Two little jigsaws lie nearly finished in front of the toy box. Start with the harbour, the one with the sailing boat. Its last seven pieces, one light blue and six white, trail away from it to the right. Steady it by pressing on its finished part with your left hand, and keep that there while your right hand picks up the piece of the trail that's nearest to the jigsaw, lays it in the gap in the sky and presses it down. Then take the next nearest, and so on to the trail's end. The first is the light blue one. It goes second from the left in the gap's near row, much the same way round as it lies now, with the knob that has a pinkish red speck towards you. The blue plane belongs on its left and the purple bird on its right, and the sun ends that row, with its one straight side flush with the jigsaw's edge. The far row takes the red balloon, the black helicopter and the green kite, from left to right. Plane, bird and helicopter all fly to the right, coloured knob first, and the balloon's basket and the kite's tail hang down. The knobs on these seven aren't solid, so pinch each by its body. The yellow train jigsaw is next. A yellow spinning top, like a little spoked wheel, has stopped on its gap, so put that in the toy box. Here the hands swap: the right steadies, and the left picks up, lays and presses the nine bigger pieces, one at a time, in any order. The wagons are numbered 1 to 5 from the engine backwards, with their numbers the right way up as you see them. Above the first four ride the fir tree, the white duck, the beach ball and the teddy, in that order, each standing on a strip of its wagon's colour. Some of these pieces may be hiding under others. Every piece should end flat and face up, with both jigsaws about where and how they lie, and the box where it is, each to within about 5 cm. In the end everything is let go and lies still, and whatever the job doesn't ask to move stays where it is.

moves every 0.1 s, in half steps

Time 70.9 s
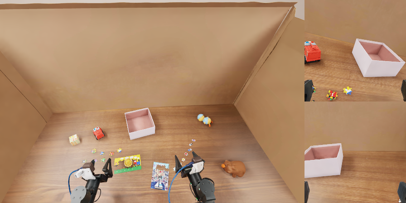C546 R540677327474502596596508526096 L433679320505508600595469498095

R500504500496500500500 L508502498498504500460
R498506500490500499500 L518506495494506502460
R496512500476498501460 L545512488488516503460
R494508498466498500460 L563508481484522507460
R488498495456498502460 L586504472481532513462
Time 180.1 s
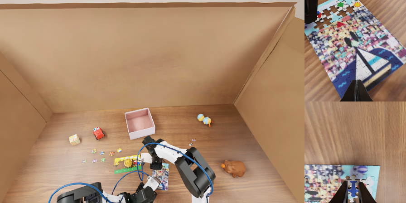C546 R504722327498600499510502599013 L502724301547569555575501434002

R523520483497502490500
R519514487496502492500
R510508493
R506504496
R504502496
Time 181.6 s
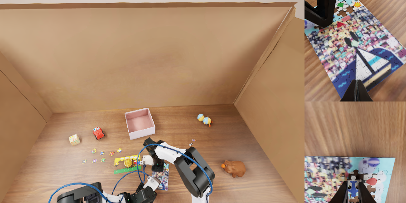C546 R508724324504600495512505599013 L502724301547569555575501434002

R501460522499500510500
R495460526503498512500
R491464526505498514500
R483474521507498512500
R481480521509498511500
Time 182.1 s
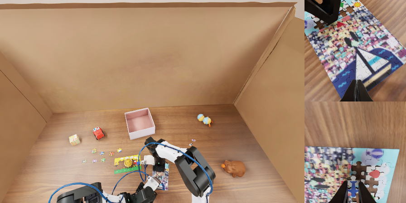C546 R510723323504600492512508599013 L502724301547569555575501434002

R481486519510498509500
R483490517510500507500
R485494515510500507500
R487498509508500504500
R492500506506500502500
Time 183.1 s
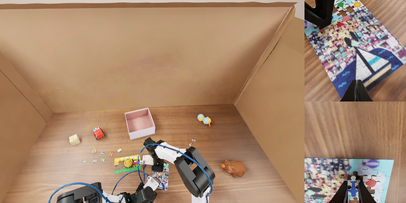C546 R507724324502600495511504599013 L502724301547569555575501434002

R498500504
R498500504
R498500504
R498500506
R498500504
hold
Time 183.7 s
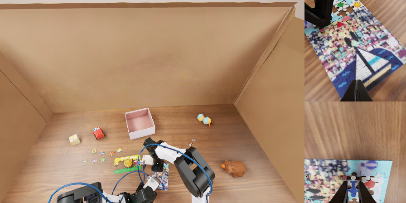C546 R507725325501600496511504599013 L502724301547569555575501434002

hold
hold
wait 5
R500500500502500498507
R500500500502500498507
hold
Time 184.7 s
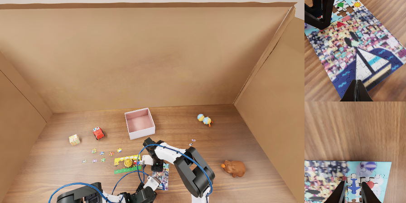C546 R507725325502600497511503599019 L502724301547569555575501434002

hold
R500494502502500502500
R498488504
R498486504
R498486506
R498486506
R496486506
R496486506
R496486506
R496488508
R496488508
R496488508
R496488508
R496490508
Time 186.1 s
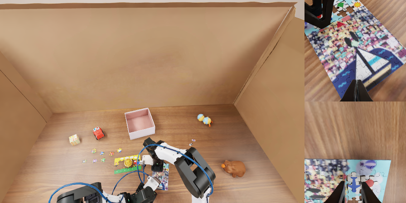C546 R507724325501600498511502599019 L502724301547569555575501434002

R496492508
R498496506
hold
hold
hold
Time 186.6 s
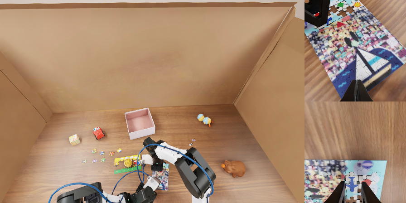C546 R506723325501600499511501599019 L502724301547569555575501434002

R500500500502500500487
R500500500502500502487
R500500500500500500495
R502502496
R502504498
R502504500
R504508496
R508512494
R508516492496500498500
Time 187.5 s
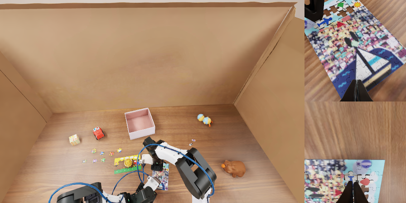C546 R506723326500600499511501599003 L502724301547569555575501434002

R511518491494500496500
R511522489494500494500
R513526487492500494500
R513530485490500493500
R515534483490500491500
R515534483490500491500
R515530485490500493500
R513528485492500494500
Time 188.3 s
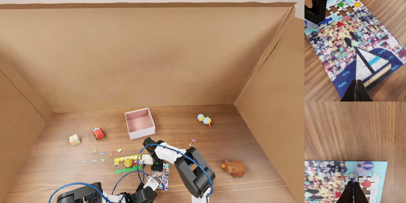C546 R506724325501600498511502599003 L502724301547569555575501434002

R513526485492500494500
R513526485492500494500
R513526485492500494500
R506506492498500500500
R500482502506500504500
R498474504508500506500
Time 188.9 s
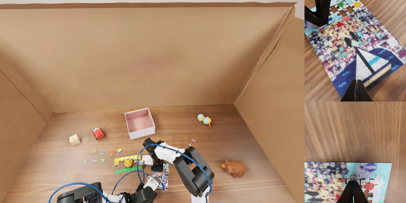C546 R507725325502600497511503599003 L502724301547569555575501434002

R496468506510500507500
R496470508510500507500
R496476506508500506500
R498482504506500504500
R498484504
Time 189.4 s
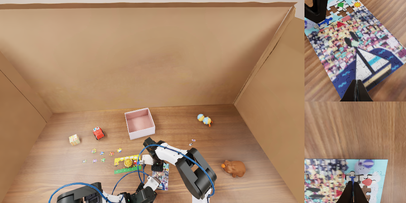C546 R506723325500600499511501599003 L502724301547569555575501434002

R498484504504500504500
R498484504504500504500
R498486504
R500490502
R502496500
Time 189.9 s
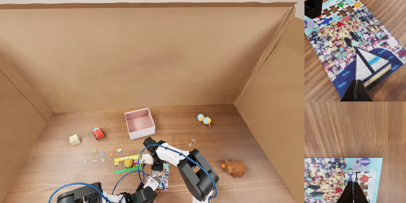C546 R506721326499600501511499599003 L502724301547569555575501434002

hold
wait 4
R506490504500504500500
R510482509
R532470530500520500528
R550464549502532500528
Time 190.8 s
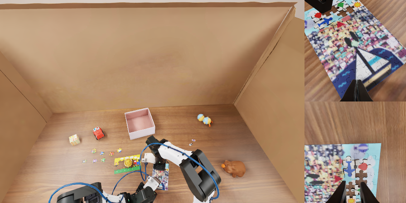C546 R511720326501600499517501599023 L502724301547569555575501434002

R568460578504546502514
R577460594506554504500
R587466601506558502500
R591476599504558502500
R593492595500556500500
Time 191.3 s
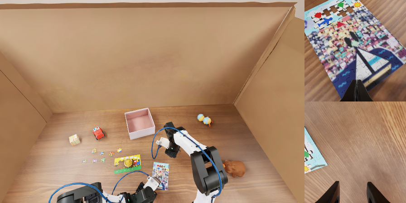C546 R531713343499600501551500586030 L502724301547569555575501434002

R595504589496554500500
R598510587496552500500
R599512589498552500500
R600518587498550500500
R600524581498548500500
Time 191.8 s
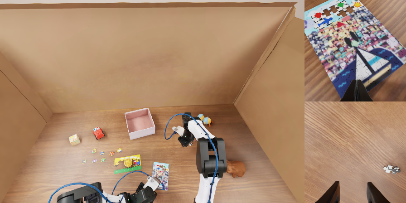C546 R554713359500600499578501563030 L502724301547569555575501434002

R585534563496540500500
R574542548496534500500
R543542524498522500500
R521538511498514500500
R504528506500508500500
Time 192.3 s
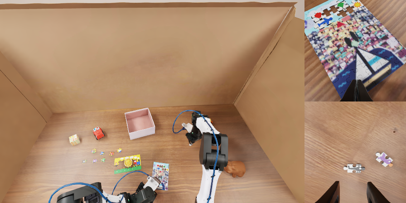C546 R565718365499600499587501550030 L502724301547569555575501434002

R498526500496506502500
R498526498494506502500
R498522500496504502500
R500522500496504500500
R500522500494504500500
R500522500494504500500
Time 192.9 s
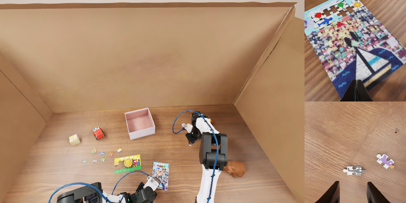C546 R565720365499600497587502548030 L502724301547569555575501434002

R498516500
R500502504
R500494506
R500496506
R500496506
R500496506
R500496506
R500496506
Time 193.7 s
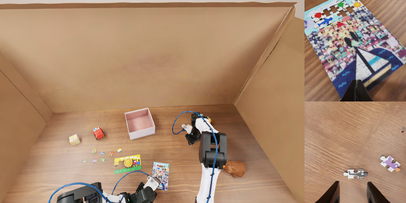C546 R565721365499600496588503547030 L502724301547569555575501434002

R500496506
R500498504
hold
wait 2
R500508498
R502516498
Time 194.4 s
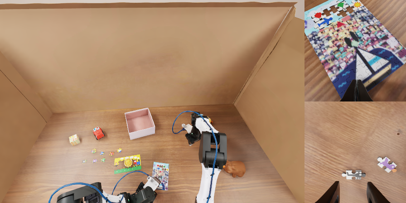C546 R566721366499600497588502547030 L502724301547569555575501434002

R500518496
R499524490
R499526484496500502500
R499526482
R497526476492500502500
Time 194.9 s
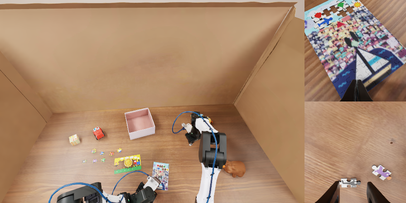C546 R566722368500600500588500547030 L502724301547569555575501434002

R497526476492500502500
R497526476492500502500
R497528474490500501500
R497532474490500501500
R497530474490500501500
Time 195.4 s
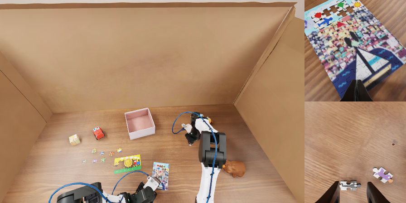C546 R566724368500600500588500547030 L502724301547569555575501434002

R497526474490500501500
R497522474490500501500
R497520476492500502500
R497520476492500502500
R497518476492500502500
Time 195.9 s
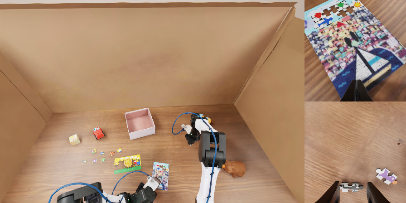C546 R566725367500600498588501547030 L502724301547569555575501434002

R499514480494500502500
R499508488
R500504494
R500504494
R500504494
R500504494
R500504494
R500504494
R502504494
R502504494
R502504494
R500504494
R502504494498502500486
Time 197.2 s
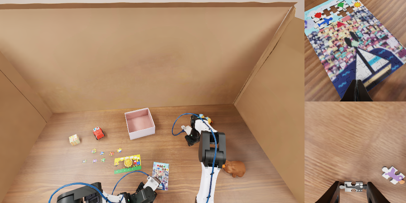C546 R565726365499600497588503547027 L502724301547569555575501434002

R502504494498502500486
R504504496498500500493
R508504498
R506504498
R506504498
R508490502502502496500
R508476506506502496500
R498464500506506496500
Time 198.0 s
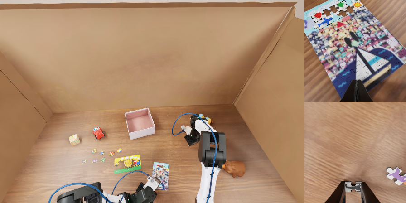C546 R565726365498600496588504547018 L502724301547569555575501434002

R486452493506512496500
R450442469506528500500
R414432455508542502500
R383428448510550507500
R371432447510552507500
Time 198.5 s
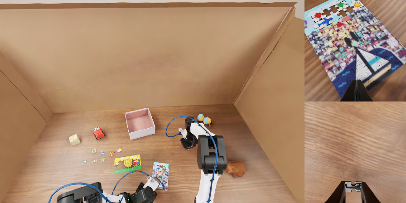C546 R554722354500600494595502530018 L502724301547569555575501434002

R371446441508554508500
R369454437505554510500
R367460435505550510500
R365460437505548512500
R369466437505546512500
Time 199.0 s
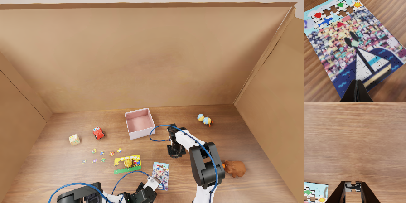C546 R531719338500600492600500505018 L502724301547569555575501434002

R373468439503544512500
R396472455503534512500
R419474470503524512500
R445482485507516510500
R458490492510508509500
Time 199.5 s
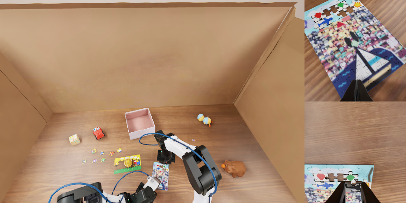C546 R518720330499600491599500490018 L502724301547569555575501434002

R466492494510504507500
R470488496508502506500
R474484501508500506500
R476482503508500506500
R478482503506498504500
